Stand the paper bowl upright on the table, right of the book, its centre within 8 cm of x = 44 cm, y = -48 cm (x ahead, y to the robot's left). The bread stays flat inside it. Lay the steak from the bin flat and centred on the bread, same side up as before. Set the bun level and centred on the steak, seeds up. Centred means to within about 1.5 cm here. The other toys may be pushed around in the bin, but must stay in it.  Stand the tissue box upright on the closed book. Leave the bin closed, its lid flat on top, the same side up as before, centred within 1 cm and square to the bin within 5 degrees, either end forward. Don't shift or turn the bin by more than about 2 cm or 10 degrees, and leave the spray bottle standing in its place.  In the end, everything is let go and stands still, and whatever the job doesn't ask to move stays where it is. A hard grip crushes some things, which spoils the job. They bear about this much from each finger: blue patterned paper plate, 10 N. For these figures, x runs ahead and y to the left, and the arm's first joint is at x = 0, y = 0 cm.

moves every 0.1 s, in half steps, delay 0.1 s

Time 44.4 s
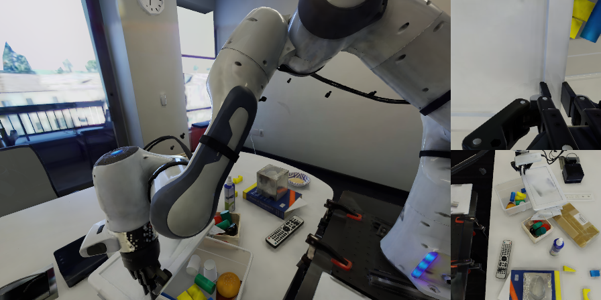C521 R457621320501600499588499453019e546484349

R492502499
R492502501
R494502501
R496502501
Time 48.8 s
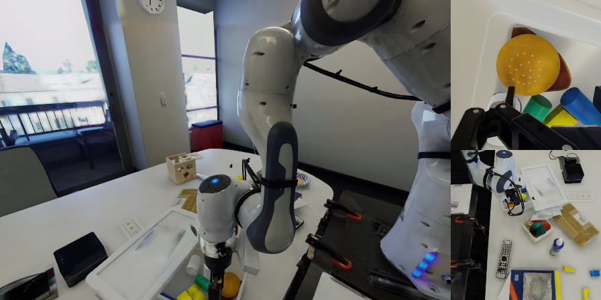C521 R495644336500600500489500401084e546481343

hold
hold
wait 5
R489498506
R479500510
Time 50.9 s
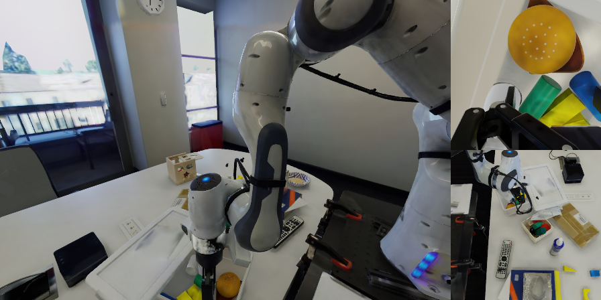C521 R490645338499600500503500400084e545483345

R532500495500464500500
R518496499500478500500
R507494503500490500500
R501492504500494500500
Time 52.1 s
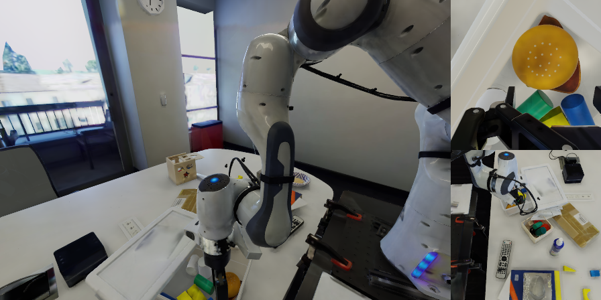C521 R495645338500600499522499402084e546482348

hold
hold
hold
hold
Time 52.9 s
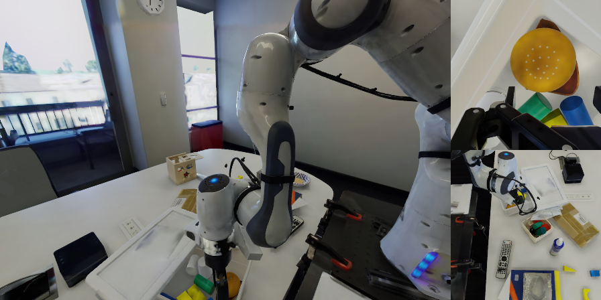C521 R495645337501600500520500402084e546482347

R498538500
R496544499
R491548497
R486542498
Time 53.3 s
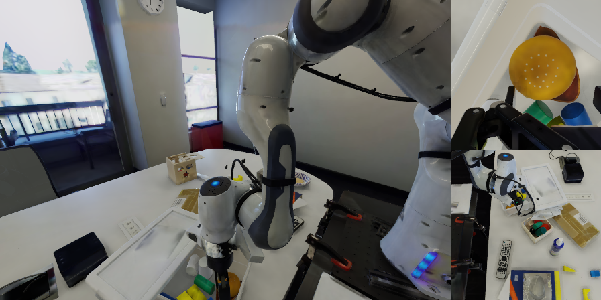C521 R497647338502600500518500402084e545483346

R482536501
R482530503
R482526503
R484526503
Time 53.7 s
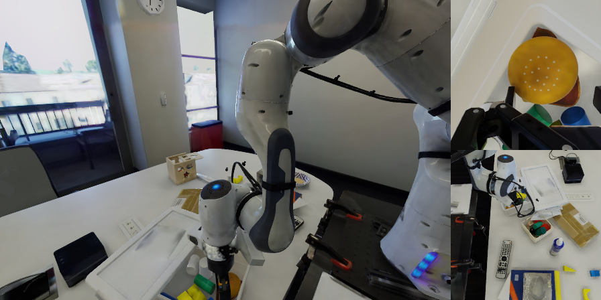C521 R497649337502600500518500402084e544485346

R486524502
R490518502
R492510501
R496502501
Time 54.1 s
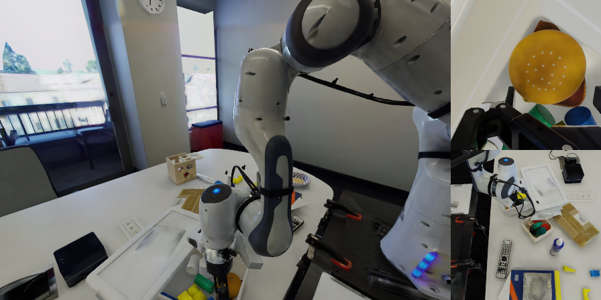C521 R496652337500600500518500402084e543488346

R498496500
R500492500
R502492500
R502492500
R502492500
R502492500
R502492500
R502494500
R504494499
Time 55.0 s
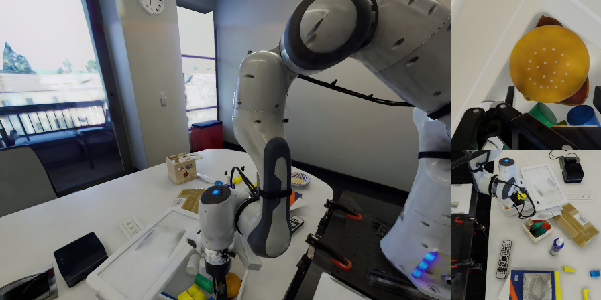C521 R495653338499600500518500402084e542489346

R506496499
R506496499
R508498499
R506498499
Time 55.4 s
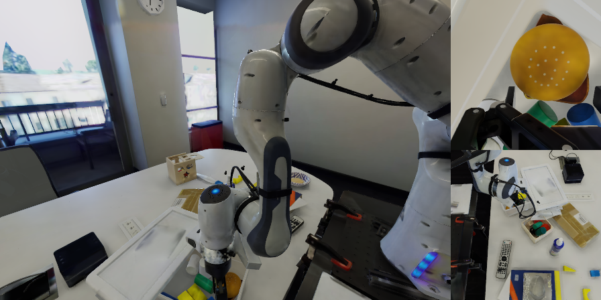C521 R495652338499600500518500402084e543488346

R504498499
hold
hold
hold
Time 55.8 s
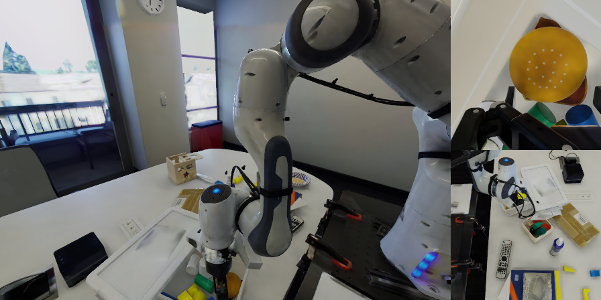C521 R495652338499600500518500402084e543488346

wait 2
R500502500500500498460
R500500500500500498460
R500502500500500498460
R500502498500500498460
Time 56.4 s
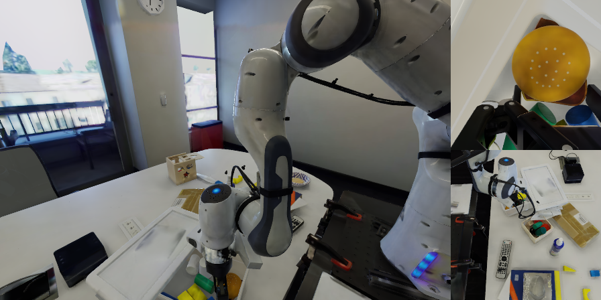C521 R495652338500600500518500402070e543488346

R500502498500500500460
R498502498500500500460
R498502498500500500460
hold
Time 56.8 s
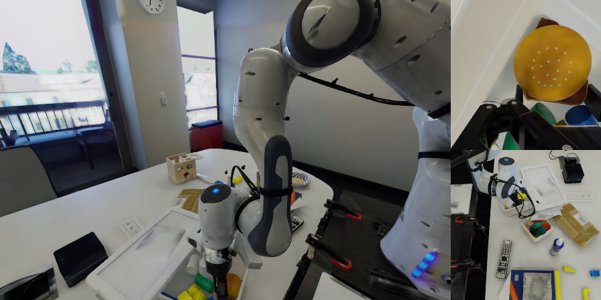C521 R496652337500600500518500402068e543487346

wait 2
R498482500
R498464500
R496420501
R498380502
R505342503
R509320507
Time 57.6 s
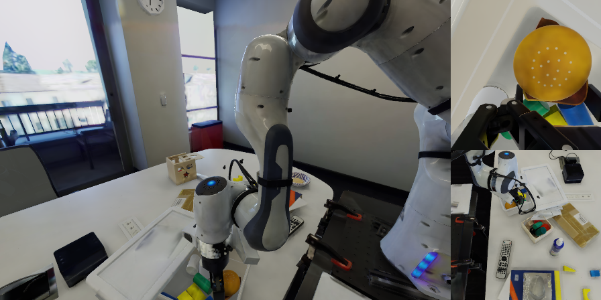C521 R493644336500600500517500401068e547481347

R520310513
R528310520
R554332554
R578356586
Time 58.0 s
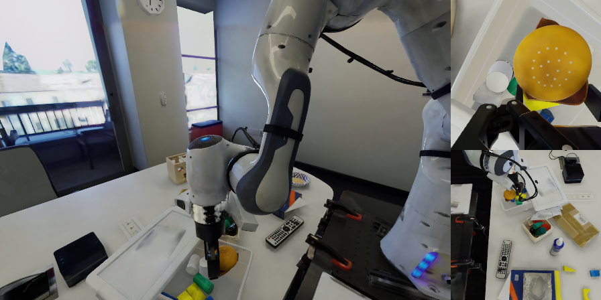C521 R492618337500600499517499401068e562463349

R605404626
R622444651
R627474660
R623488659
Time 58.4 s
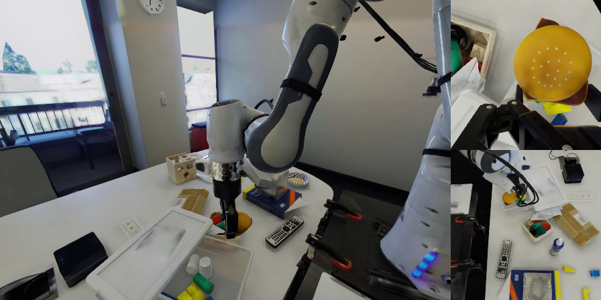C521 R505604355502600499517499401068e579452349

R614490655501498506490
R608490656501498508490
R605490658503498508490
R603490661505498507490
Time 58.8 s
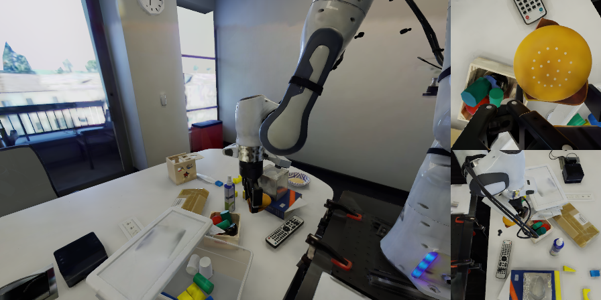C521 R524604378503600498517497402068e589449353

R601490661505498507490
R601490661505498507490
R600492663505498507490
R596492668505498507490
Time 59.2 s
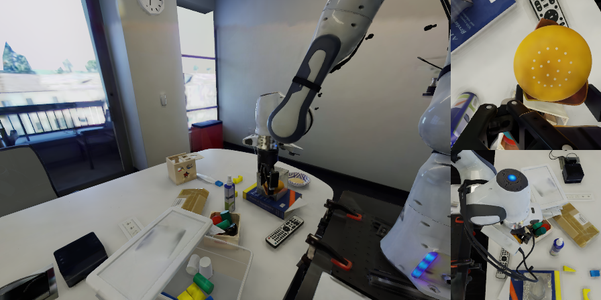C521 R542603401503600498517497401068e596448357

R595494672505498507490
R595498674503498506490
R595504674
R596508676
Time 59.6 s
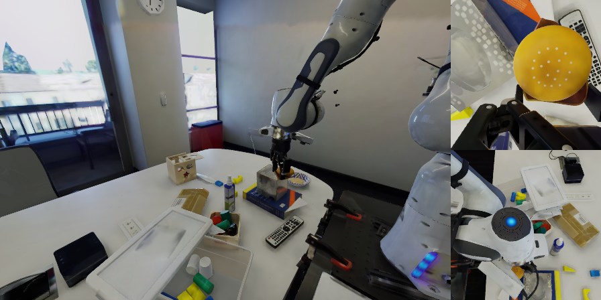C521 R559601425501600500517500401068e602449363

R596512678
R596514680e521552588
R597516682e522560592
R599516684
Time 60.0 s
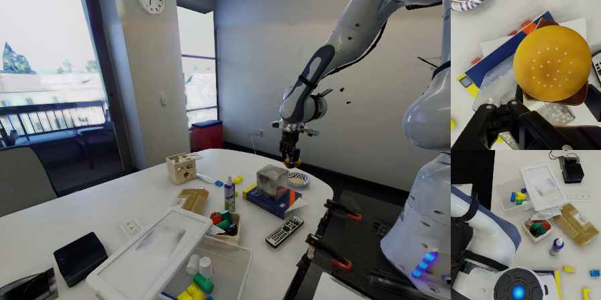C521 R575600448501600500517500401068e607454372

R599530684
R603542683
R592576667
R581604650
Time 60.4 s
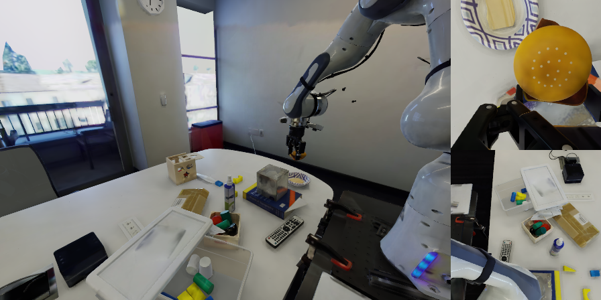C521 R591601471500600499517499401068e611462383

R557638620
R541658594
R524658569
R516650556
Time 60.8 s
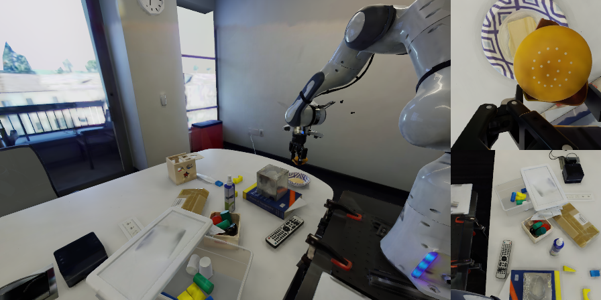C521 R599618484499600497517497401068e614477396

R513618549508496499490
R513590542508496497490
R515556540510496496490
R514530536510496496490
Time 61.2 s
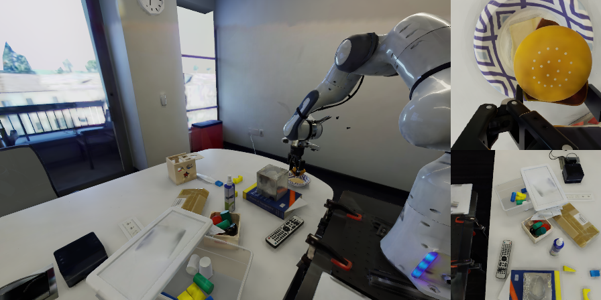C521 R599634485498600496517496401068e615489403

R516516534509496494490
R515510530509496494490
R517510527507496495490
R516512524507496495490
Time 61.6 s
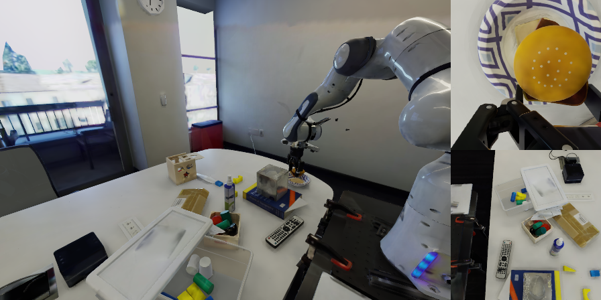C521 R599636487498600497517497401068e614492404

R516514520507498495490
R511512514506498497490
R505508507
R501502504
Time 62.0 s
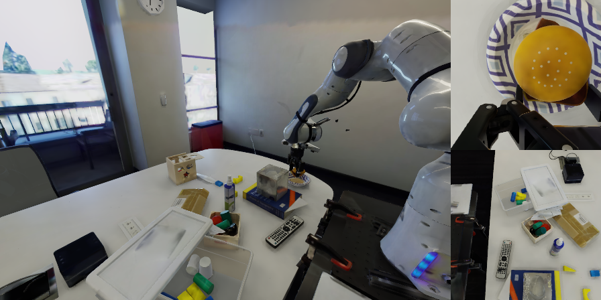C521 R601637490500600500518500402068e614493404

hold
R500496500
hold
R499498496
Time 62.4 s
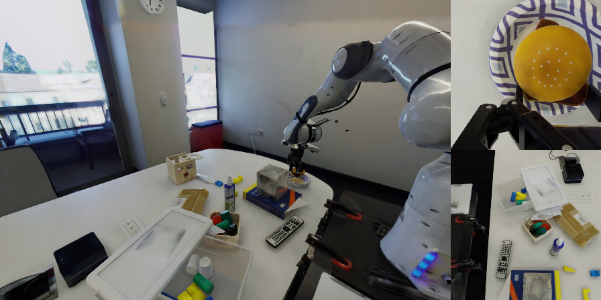C521 R601637490500600500519500402068e614494404

R499498496
R499498496
R499498496
R499498496
R499498496
R499498496
R499498496
R499498496
R499498496
R499498496
R499498496
R500510498
R500522498
R500534498
R500544500
R501550506
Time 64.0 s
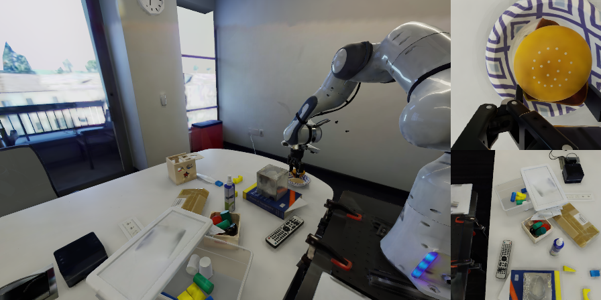C521 R601639489500600499518499402068e614494405

R500550510
R501548516
R501544520
R504534522
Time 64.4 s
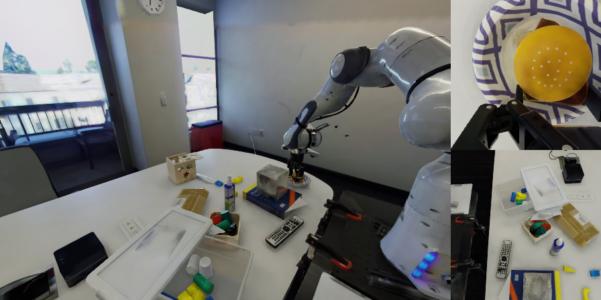C521 R601644487499600499518499402068e614498406

R504524522
R504518522
R503514520
R503512518
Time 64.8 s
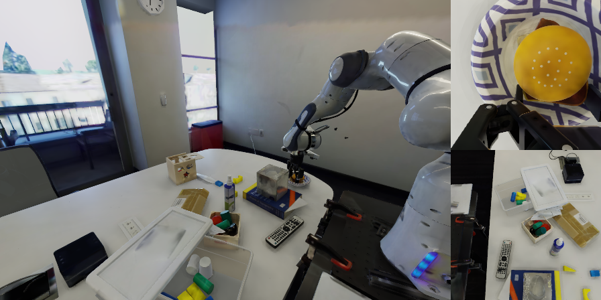C521 R601647488499600499518499402068e614500406

R503512518
R503512516
R502510512
R501506506
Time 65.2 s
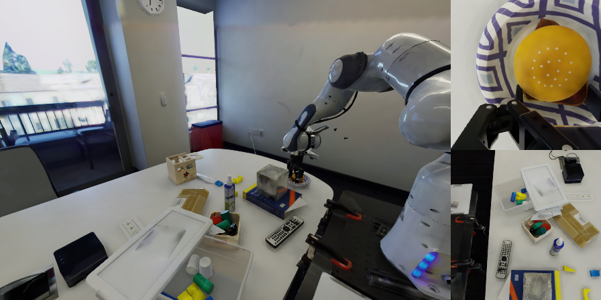C521 R601648490499600500518500402068e614501407

hold
hold
hold
hold
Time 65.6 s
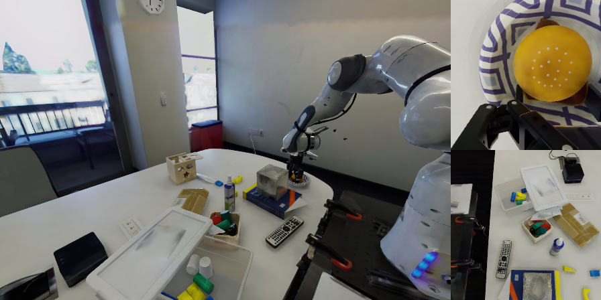C521 R601648490500600500518500402068e614502407

hold
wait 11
R499498496498500500514
R499498496498500500508
R499500496498500500508
